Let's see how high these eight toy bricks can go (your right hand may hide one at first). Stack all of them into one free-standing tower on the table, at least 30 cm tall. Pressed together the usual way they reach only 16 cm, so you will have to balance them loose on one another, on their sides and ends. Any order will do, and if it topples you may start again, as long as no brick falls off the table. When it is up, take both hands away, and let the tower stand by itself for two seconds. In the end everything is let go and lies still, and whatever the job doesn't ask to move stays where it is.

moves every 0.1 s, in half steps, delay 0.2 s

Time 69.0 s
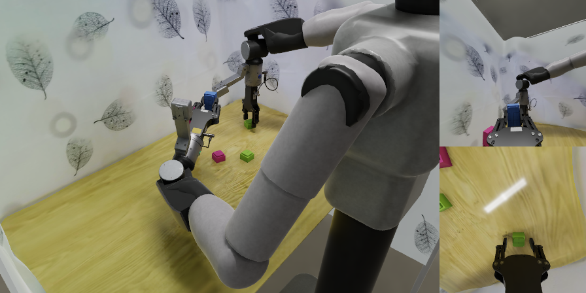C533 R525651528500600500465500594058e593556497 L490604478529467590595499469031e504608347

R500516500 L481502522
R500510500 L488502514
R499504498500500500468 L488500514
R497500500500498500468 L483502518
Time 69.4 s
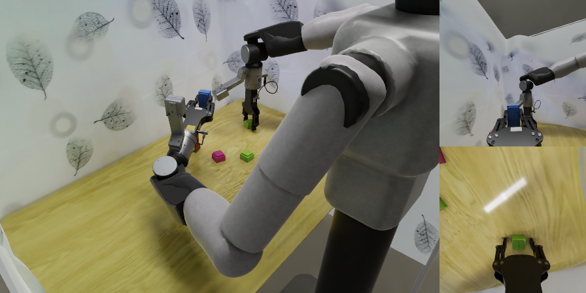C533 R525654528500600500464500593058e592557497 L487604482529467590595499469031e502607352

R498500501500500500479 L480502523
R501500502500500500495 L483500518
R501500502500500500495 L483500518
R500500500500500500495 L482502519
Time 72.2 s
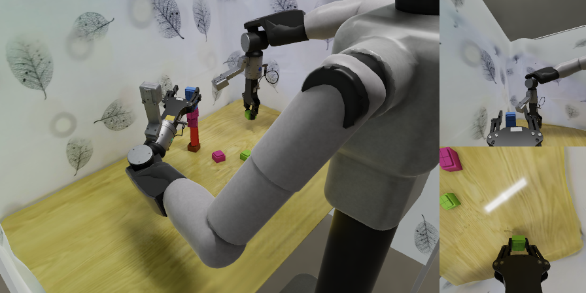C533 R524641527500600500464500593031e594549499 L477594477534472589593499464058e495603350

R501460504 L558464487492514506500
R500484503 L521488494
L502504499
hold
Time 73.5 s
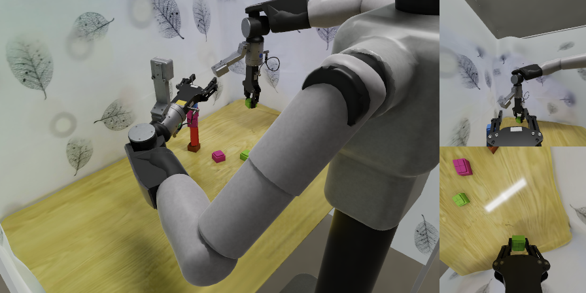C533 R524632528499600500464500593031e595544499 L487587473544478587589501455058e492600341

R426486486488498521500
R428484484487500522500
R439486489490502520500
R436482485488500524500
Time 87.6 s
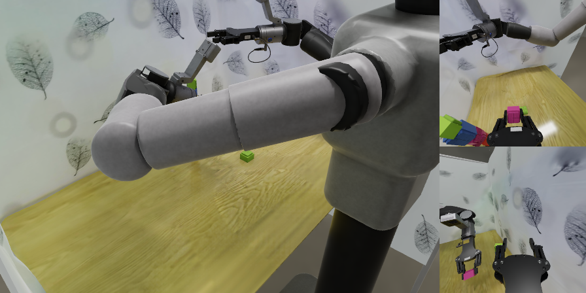C533 R491571516404500473473501596058e610594481 L501610474564546562565511425031e467564353

L480458490521484474500
L480458487521486472500
L480460487519484473500
L480460487519484473500
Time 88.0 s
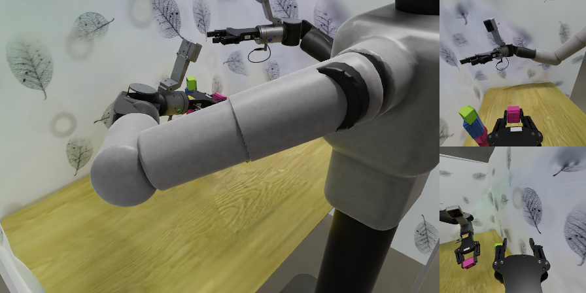C533 R491571516404500473473501596058e610594481 L498601473564526573573509433031e468567346

L481456484521484472500
L479460486519484473500
L481460484519484473500
L490478490511490484500
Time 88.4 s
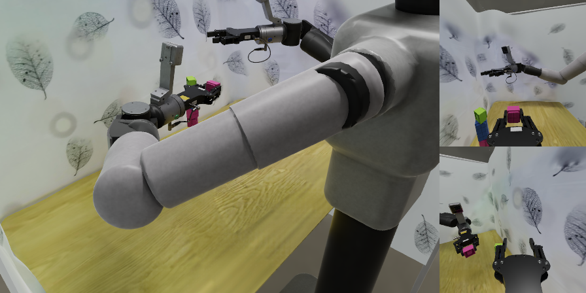C533 R491571516404500473473501596058e610594481 L493591471557501582582503443031e470570339

L498500494
hold
hold
hold
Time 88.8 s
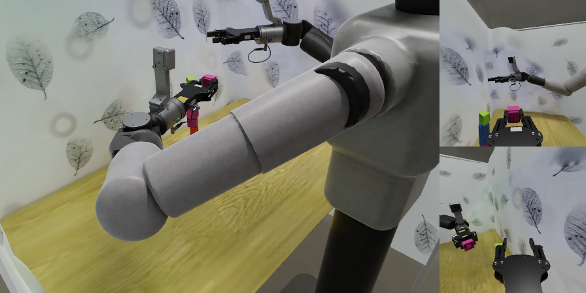C533 R491571516404500473473501596058e610594481 L491587470552490585585499447031e471572337

L494502509
L487502520
L485500526
L483496528
L487496525
L485496524
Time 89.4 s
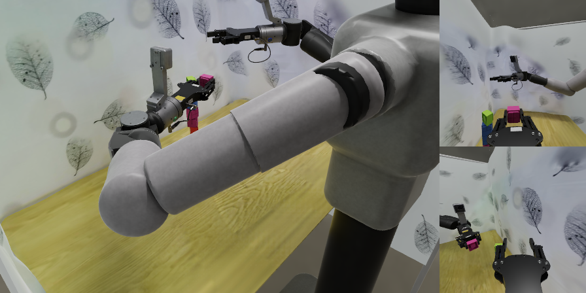C533 R491571516404500473473501596058e610594481 L489588473552491585585498447031e471573340

L487498525
L483498528
L483498528
L489496518
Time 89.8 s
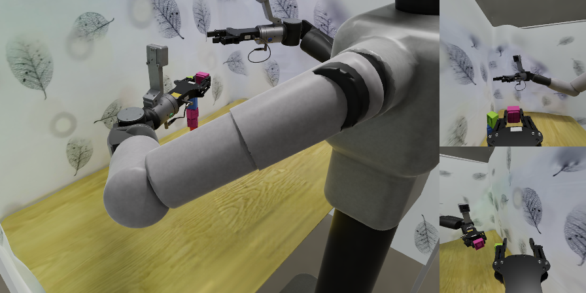C533 R491571516404500473473501596058e610594481 L486588478552491585585499447031e471574345

L490496520
L488498524
L483498528500500503500
L485496524
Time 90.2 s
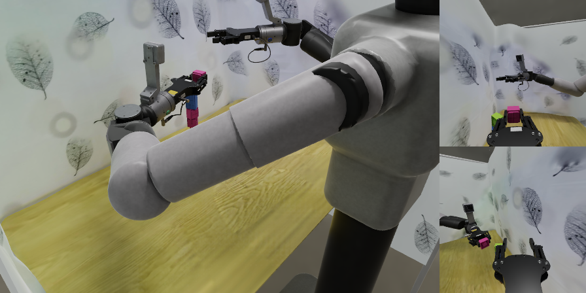C533 R491571516404500473473501596058e610594481 L484588482552491585585499447031e471575350

L485496524
L487498525
L485498526
L485498526
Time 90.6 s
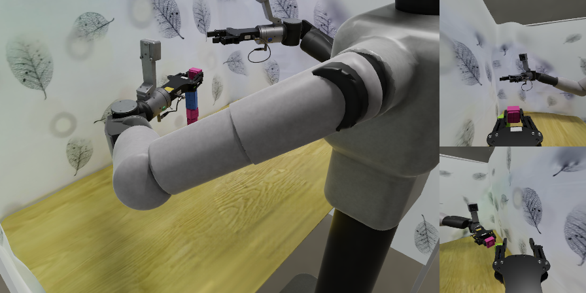C533 R491571516404500473473501596058e610594481 L481589487552492585585499447031e471575356

L485498529
L490496520
L494498512
L494504509
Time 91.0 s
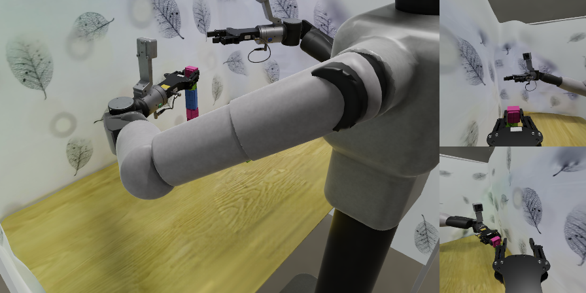C533 R491571516404500473473501596058e610594481 L478589491552492585585499447031e472576361

L496506508
L498506504
L501506502
L500506500
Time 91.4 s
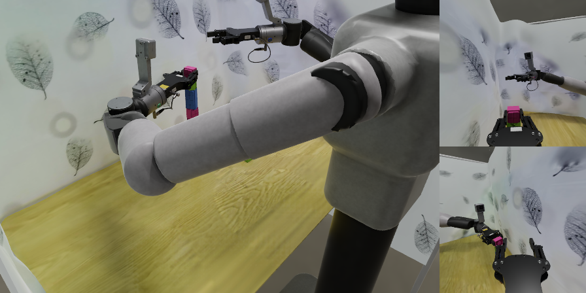C533 R491571516404500473473501596058e610594481 L477590493552491585585500448031e472576363

L500506500500500500507
L500506500
L503506500497500500514
L503506500
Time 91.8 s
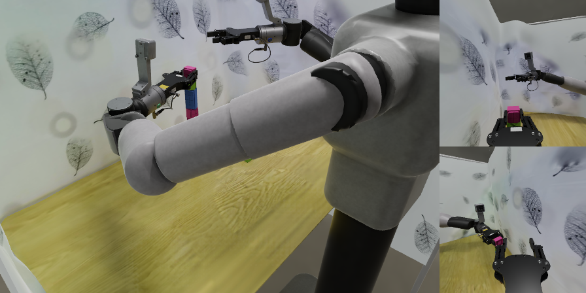C533 R491571516404500473473501596058e610594481 L477590493552491585585500448031e472576363

L499500496500500500511
L495494494
L483474475
L473454455
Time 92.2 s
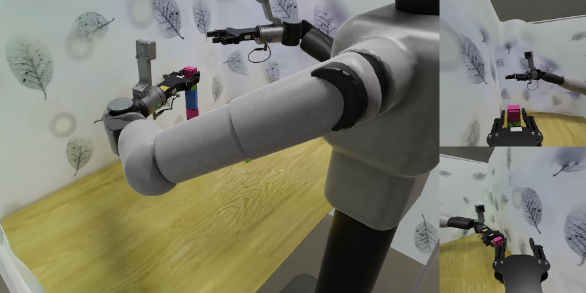C533 R491571516404500473473501596058e610594481 L477590492552492585585499448046e472575361

L461440445501500502512
L461434442501500502512
L459432443501500502508
L461434442
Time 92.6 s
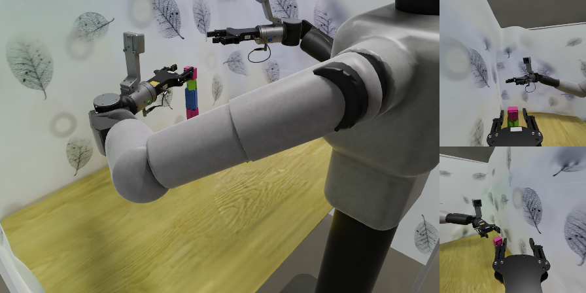C533 R491571516404500473473501596058e610594481 L472583484552492585585499447053e470572354

L460436440
L461438439
L477460463
L492482489
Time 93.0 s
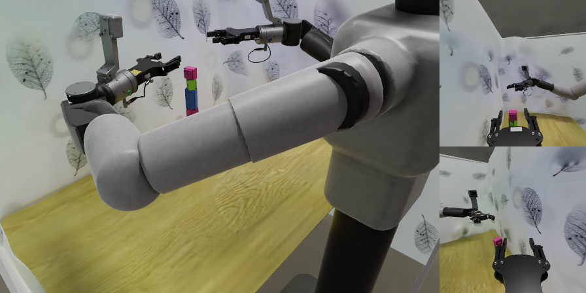C533 R491571516404500473473501596058e610594481 L464571471553492585585499447057e468567345

L503494500
L503494500
L503494500
L501494502
hold
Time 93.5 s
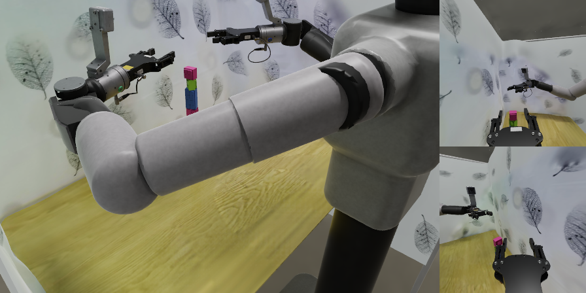C533 R491571516404500473473501596058e610594481 L462568468553492585585499447057e468565341

hold
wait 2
R498528487501498492500
R495556474502496483500
R494568469503496480500
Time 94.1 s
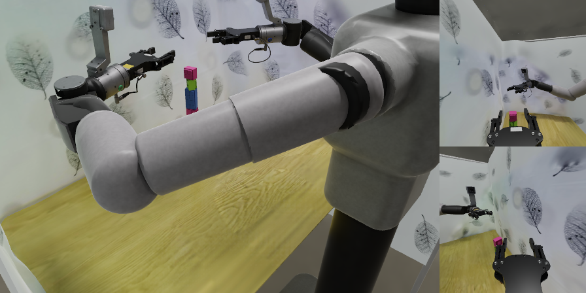C533 R491572515404502472472501596058e611594481 L462567468553492585585500447057e468564342

R497568470503498480500
R499570468504496479500
R499570468504496479500
R503568470505496476500
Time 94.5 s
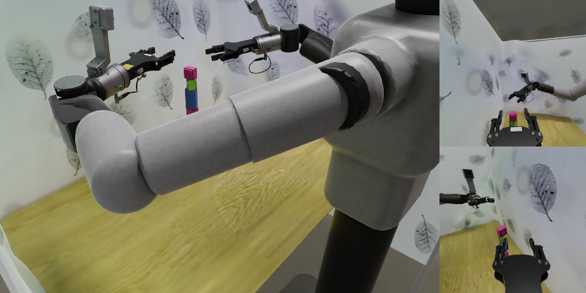C533 R490586509406516470470503595058e613595480 L462567468553492585585500447057e468564342

R507570470506496475500
R508564471507496477500
R510566470506496475500
R513568470508496474500
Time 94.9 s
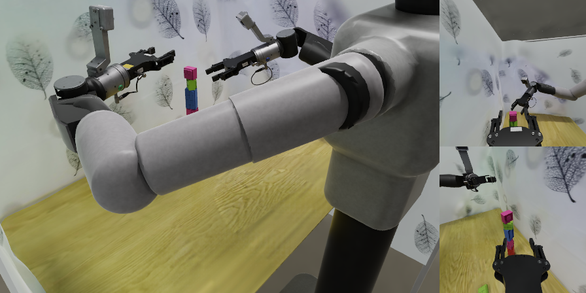C533 R491600503411532469468504595058e615595480 L462567468553492585585500447057e468564342

R511560474507496477500
R512558473507494477500
R514562472509494476500
R512552473509496478500
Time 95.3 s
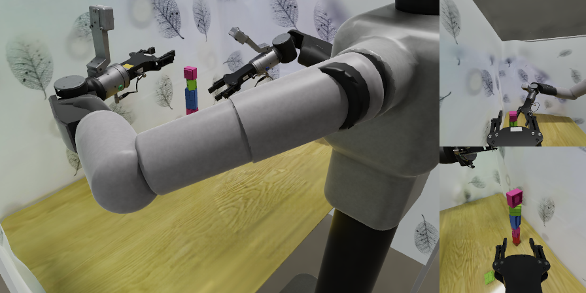C533 R493613497419549468467506594058e616594481 L462567468553492585585500447057e468564342

R513552470510496477500
R514558469512494476500
R512548473510494480500
R511548472512494479500
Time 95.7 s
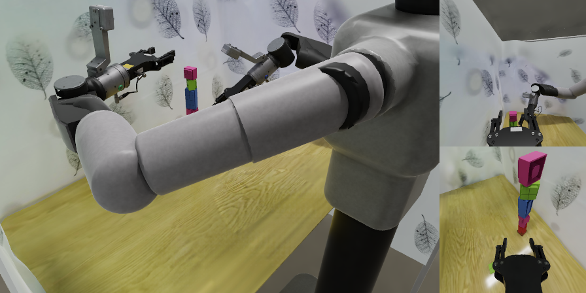C533 R496625491430564470464505593058e616594482 L462567468553492585585500447057e468564342

R509554466515492474500
R503538470511494482500
R500528470511490484500
R501538472515488476500
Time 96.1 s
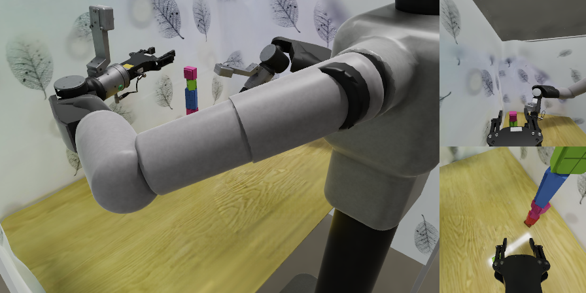C533 R498634486441576473462504592058e613592483 L462567468553492585585500447057e468564342

R497534467516486475500
R495522474517486477500
R504514482517486480500
R508510487517484480500
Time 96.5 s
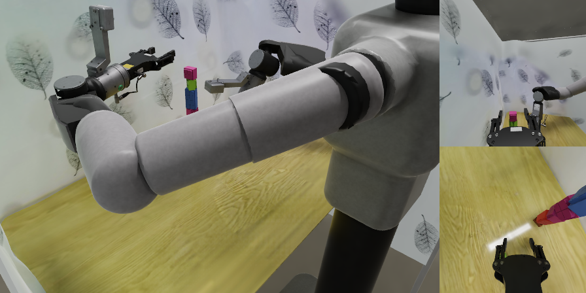C533 R498642480458588478454501589058e606589485 L462567468553492585585500447057e468564342

R518506491517484482500
R524500495516482485500
R536496498515480484500e491444532
R541494501515480484500e492436536
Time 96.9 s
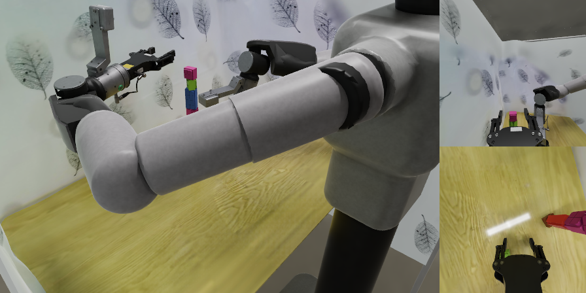C533 R501644477471594483445498584058e600583488 L462567468553492585585500447057e468564342

R545490513518482484500
R544490509514486485500
R538490507510488490500
R520494507506494495500e502462516
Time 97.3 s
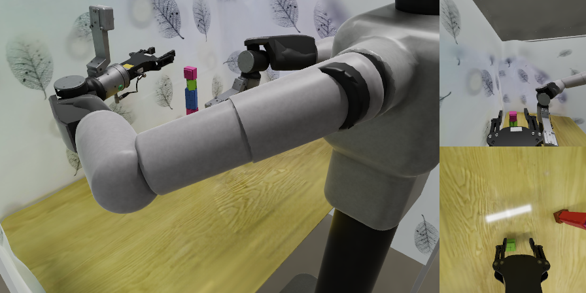C533 R510643476484598489434498575058e599574493 L462567468553492585585500447057e468564342

R515504506503496498500e500466513
R516510511505496496500
R515512506504496495500
R512510503
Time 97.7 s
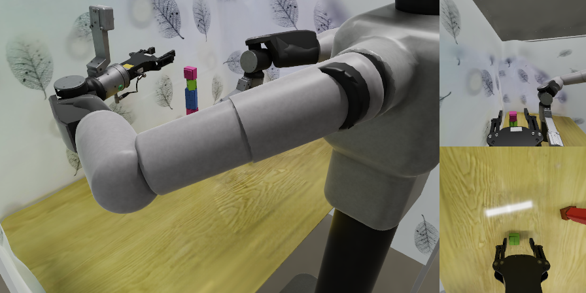C533 R515644477489599492431498572058e599568496 L462567468553492585585500447057e468564342

R511508502503498498500
R512510503e499480506
R512512503502498496500e498476507
R510506510
